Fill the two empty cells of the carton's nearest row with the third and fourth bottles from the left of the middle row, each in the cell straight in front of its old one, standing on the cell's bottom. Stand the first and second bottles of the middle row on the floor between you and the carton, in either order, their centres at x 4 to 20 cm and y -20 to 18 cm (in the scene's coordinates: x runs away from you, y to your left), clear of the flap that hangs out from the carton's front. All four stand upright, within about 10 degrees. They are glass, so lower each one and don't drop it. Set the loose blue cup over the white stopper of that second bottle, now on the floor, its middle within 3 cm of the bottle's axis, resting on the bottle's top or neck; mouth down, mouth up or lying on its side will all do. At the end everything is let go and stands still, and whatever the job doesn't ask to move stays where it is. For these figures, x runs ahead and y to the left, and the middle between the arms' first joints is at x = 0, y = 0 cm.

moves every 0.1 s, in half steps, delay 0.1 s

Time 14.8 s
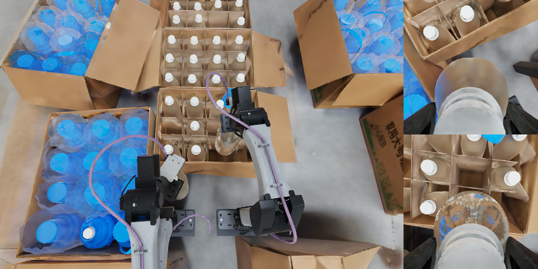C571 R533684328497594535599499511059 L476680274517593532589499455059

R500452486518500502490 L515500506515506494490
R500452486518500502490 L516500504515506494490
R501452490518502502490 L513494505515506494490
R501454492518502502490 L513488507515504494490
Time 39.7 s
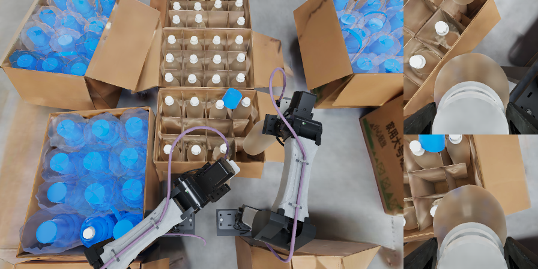C571 R569674321508591541598500482057 L517681274533591526563499422058

R501500506
R501500506
R502500504
R502500504
R502500504
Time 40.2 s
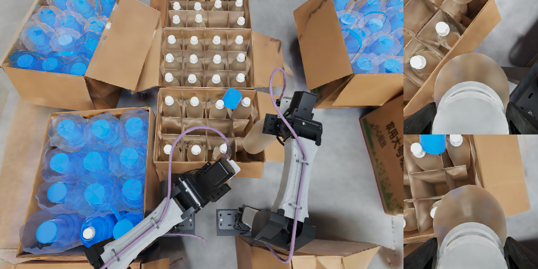C571 R570673322508591542598500482057 L517681274533591526563500422058

hold
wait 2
R500512502 L500510500500502498490
R500522502 L500518500500506498490
R500546502 L500544498500516498490
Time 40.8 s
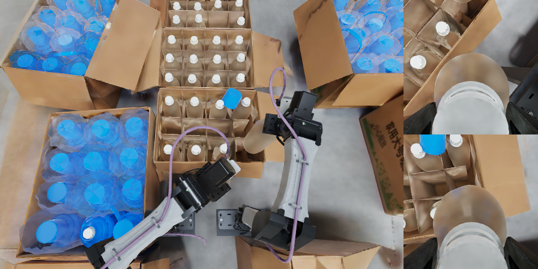C571 R570674322508590542598500482057 L517682274532591526563500422058

R500566500496500500490 L500558496500524498490
R498570496 L503570494500532496490
R498562496 L509574495501538492490
R500546502500500498490 L515560496503536490490
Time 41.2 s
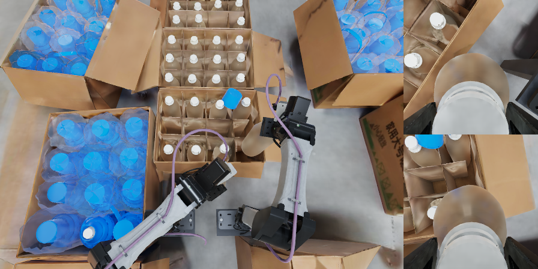C571 R570683322507591540598500482057 L515694274531593522556501417058

R502552504 L518558498503536488490
R502562504 L522558498505538487490
R500572502 L522562498503536486490
R498582498 L521568496501532488490
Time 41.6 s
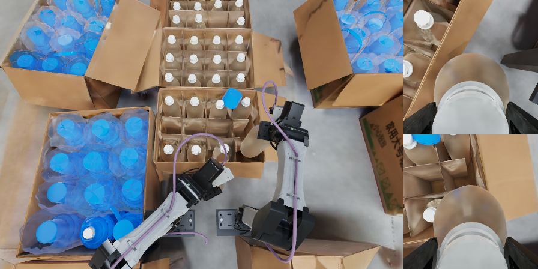C571 R570692322507591540598500482057 L514707274534592517544501410058

R500584500 L521568494501528490490
R502592504 L521568496501526488490
R501568506 L522542498501520488490
R501568506 L522542500501516488490
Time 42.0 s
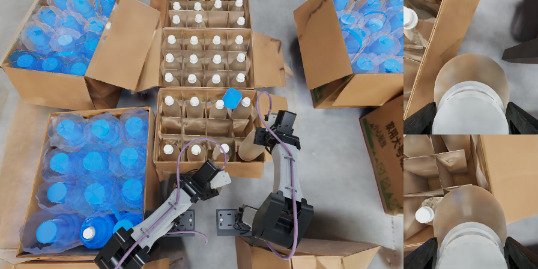C571 R569705321507592539598500482057 L514720273535593513534500406058

R501572508 L522544500502514486490
R501588506 L520560498499512488490
R500572502 L515544494497510490490
R500574498 L515542494497508490490
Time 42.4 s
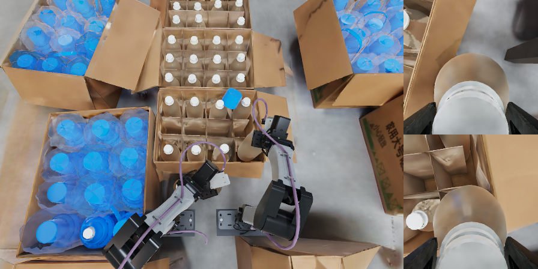C571 R570716322507591540598500482057 L514729274537592513530501405058

R500574500 L519542496499506488490
R500582504 L520548498499506488490
R498592500 L517558496499506488490
R498594496 L517564494497506490490
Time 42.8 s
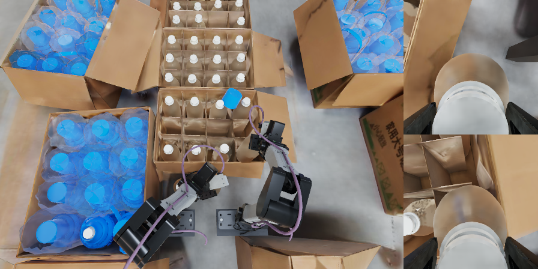C571 R570728322507591540598500482057 L514738273537592512529501404058

R500594498 L519566496499504488490
R500592498 L520566500500504486490
R500586500 L522558502502504484490
R500578500 L526550505504504484490
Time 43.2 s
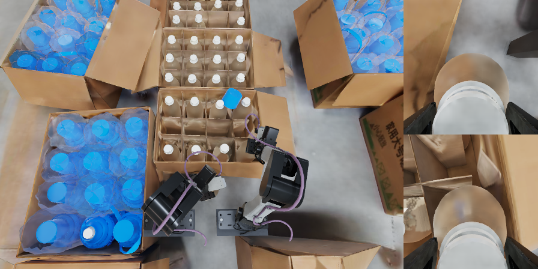C571 R569743321507592539598500482057 L513751272535593510529499404058

R498560500 L526530505504504484490
R498550498 L524522503504504484490
R497542494 L520520498502504486490
R497542490 L515522494497504490490
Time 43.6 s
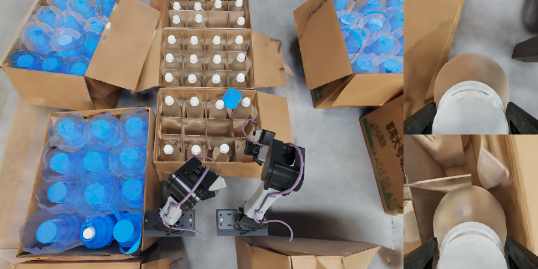C571 R570752323507591541598500482057 L515758274538592513529501404058

R494540485 L509522487495504491490
R494538481 L507516487495504493490
R492534479 L509514487495506493490
R494528481 L509510487495504493490
